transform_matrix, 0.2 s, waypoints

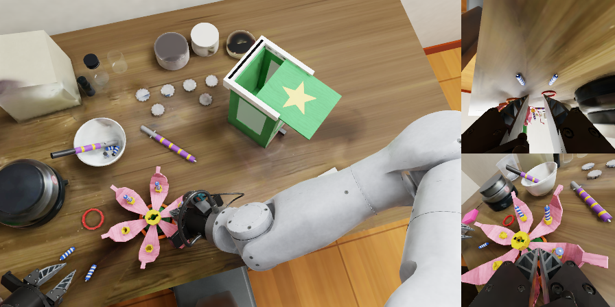R 265 29 52, 43 56 -71, 48 -81 -35, 0. L 213 265 53, 45 -53 -72, 77 64 1, 24. Camera 142 -34 870, 26 -11 -96, -27 -96 4
right matrix: 0.768 0.477 0.427 0.265 0.189 -0.806 0.561 0.029 0.611 -0.350 -0.710 0.052; gripper: 0.000
left matrix: -0.456 0.768 0.449 0.213 0.556 0.640 -0.530 0.265 -0.694 0.008 -0.720 0.053; gripper: 0.024

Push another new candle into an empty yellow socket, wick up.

right matrix: 0.769 0.474 0.430 0.267 0.183 -0.807 0.562 0.035 0.613 -0.353 -0.707 0.044
left matrix: -0.493 0.733 0.469 0.195 0.529 0.680 -0.508 0.253 -0.691 -0.002 -0.723 0.050
